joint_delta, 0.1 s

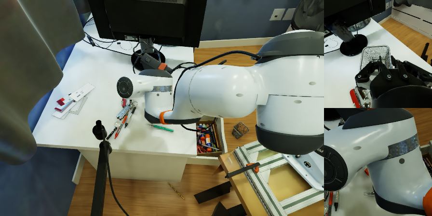R joints 98 63 -50 -100 -3 134 -57, 482 404 92, 51 -54 -66, -80 -58 -15, 39. Camera -115 606 800, 54 -18 -83, -32 -95 0

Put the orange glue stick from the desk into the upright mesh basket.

R506440498524519407500499
